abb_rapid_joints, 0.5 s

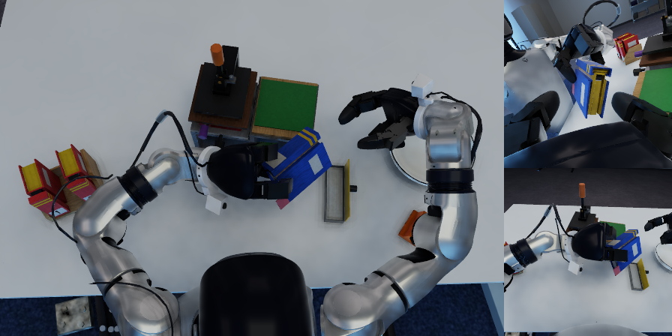R joints -65 -69 35 29 38 47 65, 310 -179 207, -36 92 -12, 87 29 -40, 55, tips -15 50 131, -17 115 128, -49 43 59. L joints -65 44 -59 -1 49 -35 51, 239 -57 171, 18 -80 -57, -61 -55 57, 31, tips 8 61 127, 9 101 134, 46 40 57. Camera 1 0 849, 36 -1 -93, -2 -100 0
T_ROB_R: MoveAbsJ [-64.9,-68.8,35.3,29.5,38.5,47.0,65.1], vmax, fine, tool0;
T_ROB_R: g_MoveTo 55.2;
T_ROB_R: Set_thumb [-15.5,49.7,131.0];
T_ROB_R: Set_index [-17.2,115.1,128.5];
T_ROB_R: Set_middle [-49.1,43.1,59.4];
T_ROB_L: MoveAbsJ [-64.9,43.5,-59.3,-0.9,48.9,-35.0,50.6], vmax, fine, tool0;
T_ROB_L: g_MoveTo 31.4;
T_ROB_L: Set_thumb [7.9,61.3,126.9];
T_ROB_L: Set_index [9.2,101.5,133.7];
T_ROB_L: Set_middle [45.7,40.0,57.4];

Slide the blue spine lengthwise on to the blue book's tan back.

T_ROB_R: MoveAbsJ [-65.2,-69.7,35.5,29.8,37.4,47.1,63.7], vmax, fine, tool0;
T_ROB_R: g_MoveTo 61.9;
T_ROB_R: Set_thumb [-15.4,49.9,131.0];
T_ROB_R: Set_index [-17.1,114.6,128.5];
T_ROB_L: MoveAbsJ [-52.1,37.8,-56.2,-3.3,44.6,-17.2,50.8], vmax, fine, tool0;
T_ROB_L: g_MoveTo 0.0;
T_ROB_L: Set_thumb [7.9,61.4,126.9];
